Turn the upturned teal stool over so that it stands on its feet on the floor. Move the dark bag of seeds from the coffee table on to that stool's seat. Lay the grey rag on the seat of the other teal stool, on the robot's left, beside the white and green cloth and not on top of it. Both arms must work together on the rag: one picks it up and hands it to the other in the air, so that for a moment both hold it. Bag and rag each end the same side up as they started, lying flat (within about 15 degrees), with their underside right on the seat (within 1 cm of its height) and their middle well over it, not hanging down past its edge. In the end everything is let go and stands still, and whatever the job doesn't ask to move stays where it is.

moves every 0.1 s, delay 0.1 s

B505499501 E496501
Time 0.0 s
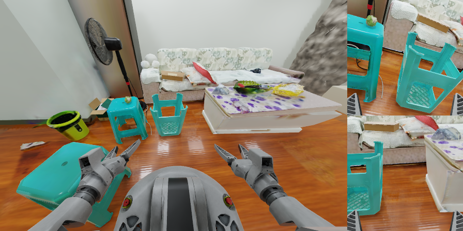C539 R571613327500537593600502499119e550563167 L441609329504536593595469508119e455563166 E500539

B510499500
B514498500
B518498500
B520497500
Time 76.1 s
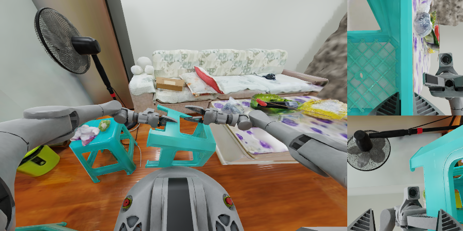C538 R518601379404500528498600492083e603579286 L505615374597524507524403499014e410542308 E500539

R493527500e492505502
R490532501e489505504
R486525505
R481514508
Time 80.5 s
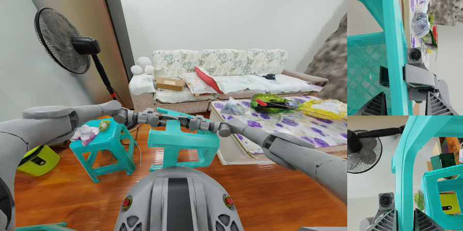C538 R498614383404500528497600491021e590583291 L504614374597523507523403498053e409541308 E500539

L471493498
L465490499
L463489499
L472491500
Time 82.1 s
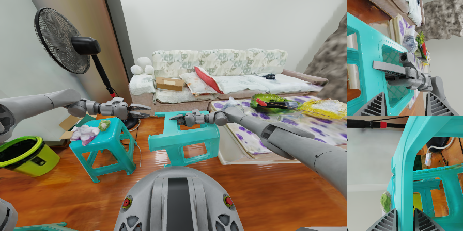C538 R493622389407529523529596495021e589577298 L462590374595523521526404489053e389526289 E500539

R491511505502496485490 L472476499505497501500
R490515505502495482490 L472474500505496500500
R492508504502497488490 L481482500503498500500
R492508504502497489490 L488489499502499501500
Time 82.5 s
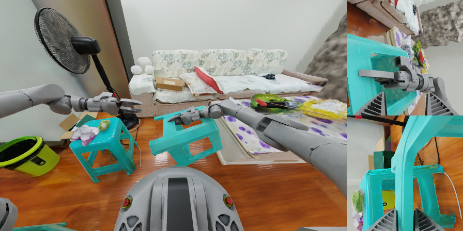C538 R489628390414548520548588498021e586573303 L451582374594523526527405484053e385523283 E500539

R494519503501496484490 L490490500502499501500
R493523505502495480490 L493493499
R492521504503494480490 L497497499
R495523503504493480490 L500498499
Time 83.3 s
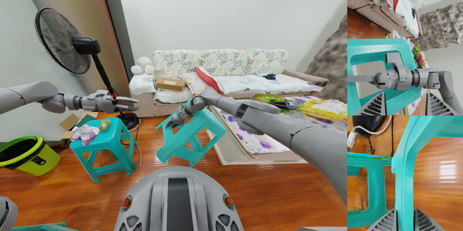C538 R487648391444581514583555512021e567564312 L448579374593523528528406482053e384521281 E500539

R510529501506492481490
R509529497506490482490
R509532495506488483490e471499497 Le501494501
R508532493506487484490 Le501494501
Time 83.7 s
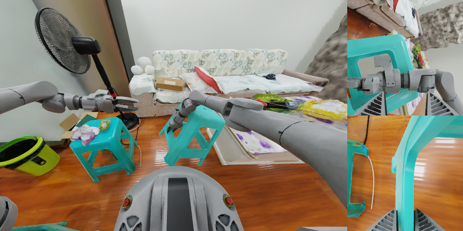C538 R490661390463592514591533525021e557563313 L448580373593523527529406483053e384521281 E500539

R507531490506487485490 L501491503
R506519495505491491490 L501498501
R505522493504491493490 L500505498
R508531490505489491490 L499503499
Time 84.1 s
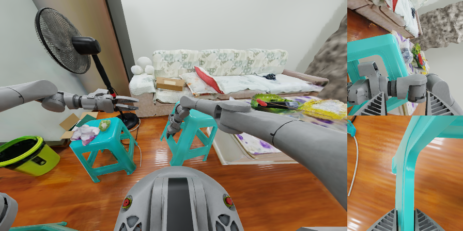C538 R490671385474595515589518541021e550564311 L448579374593523528529406482053e384520281 E500539

R506529490505490491490
R502528488504490493490
R504531488504489493490
R503530487504489494490
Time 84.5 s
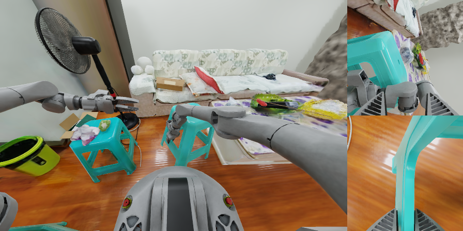C538 R491683380480597516584508554021e549568309 L448579373593523528529406482053e384520282 E500539

R503529486504489495490e503517489
R505531485505488495490
R506527486503491496490
R508524487503491496490
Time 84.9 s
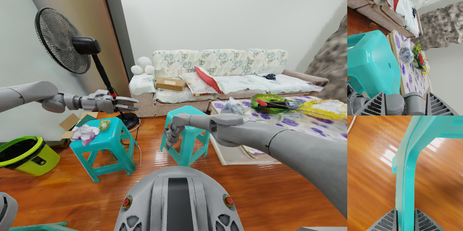C538 R490695372482597517574502567021e550574305 L448579373593523528529406482053e384520282 E500539

R509521491504491496490
R507520489503491497490 Le501494501
R507512496502495498490 Le501494501
R507510499502496498490 L501493503
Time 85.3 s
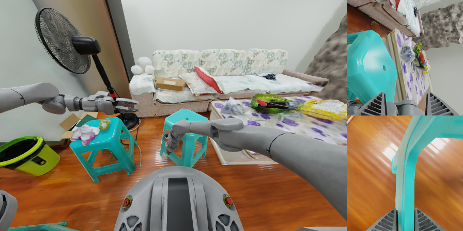C538 R491702367482597518568499573021e552577303 L448580373593523527529406483053e385520282 E500539

R508511499503495497490
R508511498503495497490 L500506497
R506508499503496498490 L500503498
R507507501503496498490 L500499499
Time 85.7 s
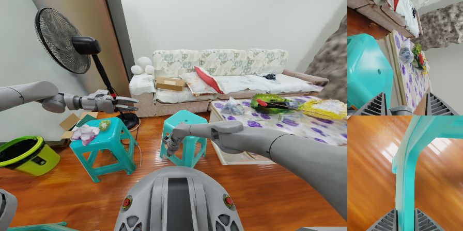C538 R491705364482597518564497577021e553579302 L448579374593523528529406482053e385519282 E500539

R508506502502497498490
R507505503502497498490
R507505503503497497490
R507505503503498497490
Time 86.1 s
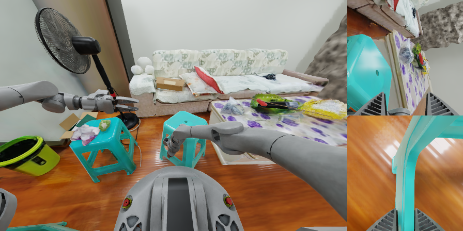C538 R492708363482597518561496579021e554580301 L448579373593523528529406482053e385519282 E500539

R506504502502498498490
R506503504502498498490
R505501505502498498490
R506501506502499498490
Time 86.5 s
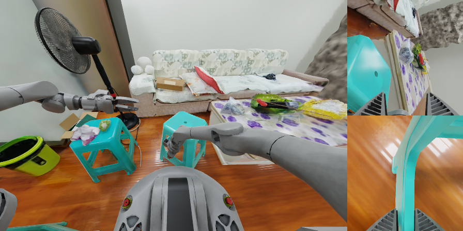C538 R492709362483597518560496580021e554580301 L448579373593523528529406482053e385519282 E500539

R506500506
R506500506
R506500506
R505500505
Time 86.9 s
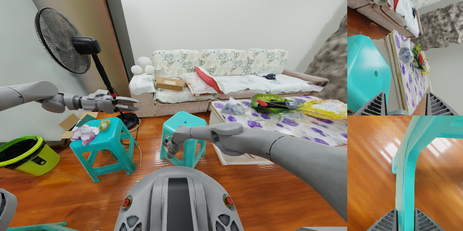C538 R492709362483597519560495580021e554580301 L448579373593523528529406482053e385519282 E500539

R503500503
R502500502
hold
hold
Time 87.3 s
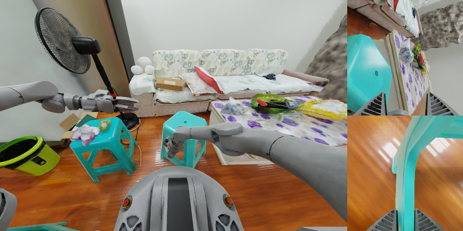C538 R493709363484597519560494580021e554580301 L448579373593523528529406482053e385519282 E500539

hold
R500502501501499500490
R499504501
R499505500500499501490
R498503499
R499503500500499500490
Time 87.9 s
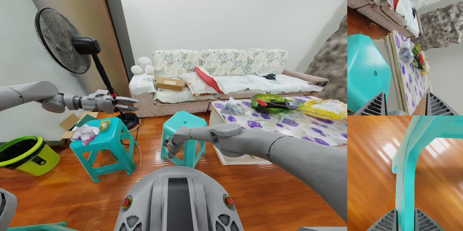C538 R493710364483597520559493581021e553581300 L448579373593523528529406482053e385519282 E500539

R498504500
R497505499501499501490
R498504499
R499505499500499500490
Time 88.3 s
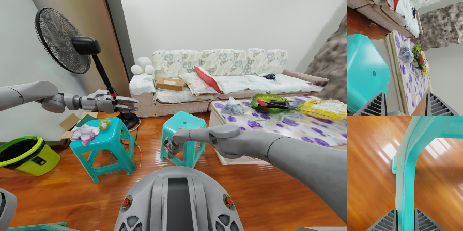C538 R493712364483596521558493581021e552582299 L448579373593523528529406482053e385519282 E500539

R499505500500498500490
R497505500
R498503499
R498503499501499500490
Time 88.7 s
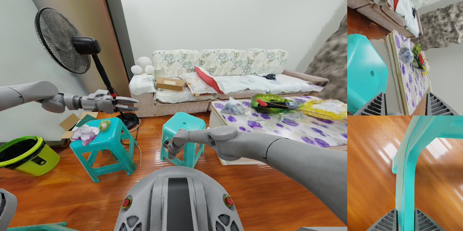C538 R493714364483596521556492582021e550583298 L448579373593523528529406482053e385519282 E500539

R498504500
R498506500
R498504499500499501490
R499505497
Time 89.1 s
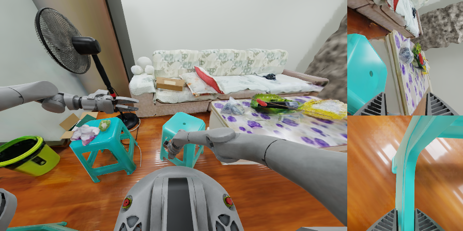C538 R492715365482596522555491583021e549583297 L448579373593523528529406482053e385519282 E500539

R499507497500498501490
R500500500500500500490
R500500500
R501500499
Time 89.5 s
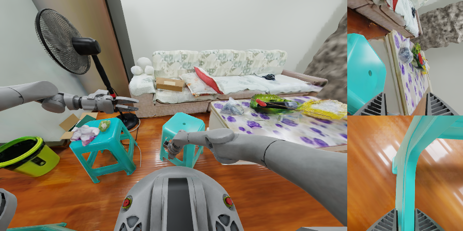C538 R492715366481596522554492583021e548584297 L448579374593523528529406482053e385519282 E500539

hold
R501500498
hold
hold
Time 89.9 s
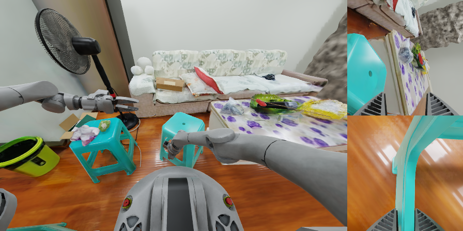C538 R492715366482596523554491584021e549584297 L448579374593523528529406482053e385519282 E500539

R501500499499500500540
R501500499499500500540
R501500499499500501540
R501500498499500501527
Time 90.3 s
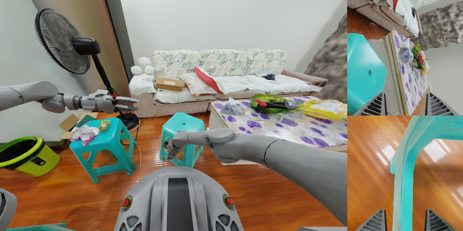C538 R492715366482596523554491583056e549583297 L448579374593523528529406482053e385519282 E500539

R500500498499500500518
R498500499499500500509
hold
hold
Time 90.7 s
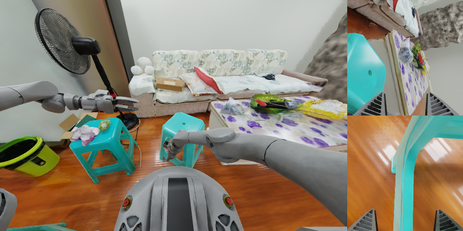C538 R492715366482596522554492584077e549583297 L448579374593523528529406482053e385519282 E500539

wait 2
R501496498501501500500
R501491496501502499500
R504481494501504498500
R505473493502504497500
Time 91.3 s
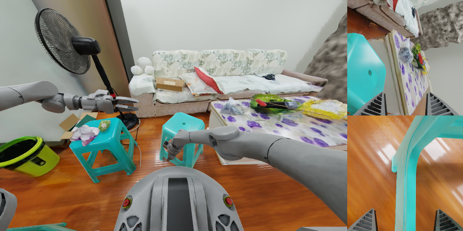C538 R492712365483596523556490582077e554582299 L448579374593523528529406482053e385519282 E500539

R506468491502504497500
R506466491502505497500
R502463492502504497500
R498461492501503498500e510499501
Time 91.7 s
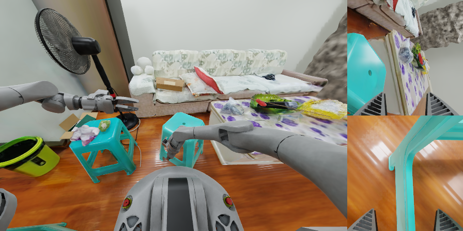C538 R494698361490595528561484578077e563579303 L448579374593523528529406482053e385519282 E500539

R493458494e506498502
R491461489
R489459491
R488453497501498501500
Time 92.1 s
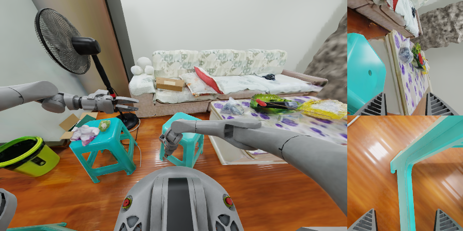C538 R491683358491596528562483577077e566577304 L448579374593523528529406482053e385519282 E500539

R493449501501495503500
R497447503501492506500
R502443507502490508500
R504442507502489508500e540464512
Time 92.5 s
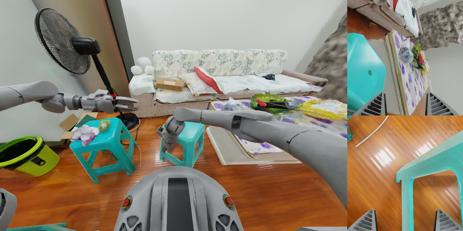C538 R487662357482594528556487582077e572570308 L448579374593523528529406482053e385519282 E500539

R507441510502490508500e539460511
R506439513503490509500
R505441513503490509500
R506445510502490508500
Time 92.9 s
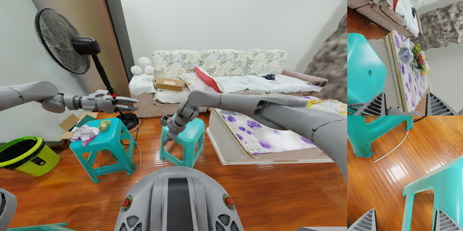C538 R488637359464590524542493590077e587556311 L448579374593523528529406482053e385519282 E500539

R505459509502493505500
R504471508502496504500e516475500
R502485505501498502500e510483500
R501491507
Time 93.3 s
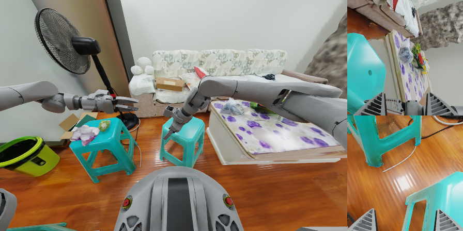C538 R490626360458588522536494593077e594548311 L448579374593523528529406482053e385519282 E500539

R499496504
R499498503
R499498503
R499499502
R499499502
R499499502
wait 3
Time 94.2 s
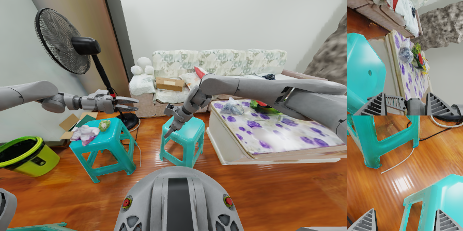C538 R490625361458588522536493593077e595546311 L448579374593523528529406482053e385519282 E500539

hold
R504499504501500500513
R508497507501500499513
R518494512501500499520
R526493517501500498514
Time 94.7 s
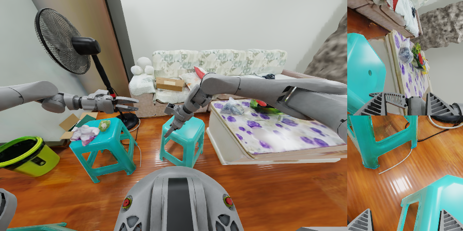C538 R491624363457587524535492593091e596545311 L448579374593523528529406482053e385519282 E500539

R532493521501500497520e514481496
R532492522502500497514e513480496
R531487525503500498508
R531489523502500498509
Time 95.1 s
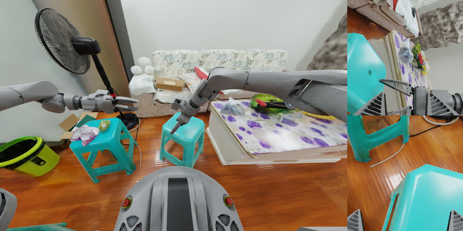C538 R503620371460588525534489593112e601539309 L448579374593523528529406482053e385519282 E500539

R531491522501501497508
R531491522502501497505
R521494515
R522494514501500499500
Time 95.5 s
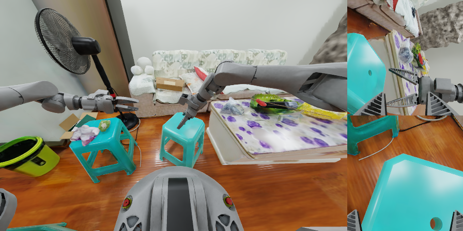C538 R515616380463589528534485593119e605535307 L448579374593523528529406482053e385519282 E500539

R528494517501499498500
R533492521502500497500
R522494514
R522495513501500498500
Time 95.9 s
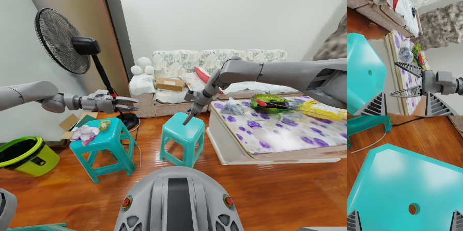C538 R523614386465589529533482593119e607532305 L448579374593523528529406482053e385519282 E500539

R529496515501499497500
R534493519502500497500
R523495513
R523496512501500498500
